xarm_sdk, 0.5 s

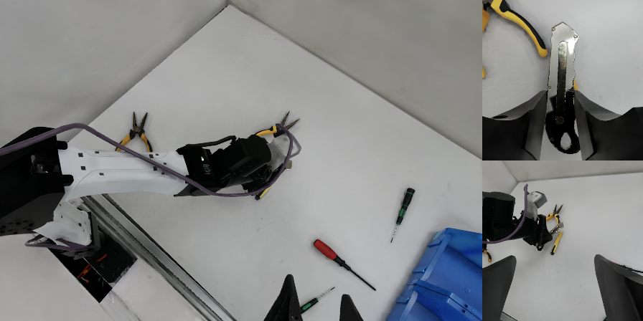R 212 -112 297, 91 41 -9, 36 -87 -33, 89. L 377 94 61, 67 -24 -70, -33 -94 1, 32. Camera 155 -24 759, 28 24 -93, 63 -77 -1
right.set_servo_cartesian([211.8, -111.9, 297.0, -106.0, -70.2, -50.8])
right.set_gripper_position(850)
left.set_servo_cartesian([377.4, 94.1, 60.7, 179.3, -45.5, -18.8])
left.set_gripper_position(308)

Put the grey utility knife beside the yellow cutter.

right.set_servo_cartesian([211.8, -112.0, 297.1, -105.8, -70.1, -51.0])
left.set_servo_cartesian([373.3, 158.2, 41.1, 180.3, -48.4, 1.7])
left.set_gripper_position(0)
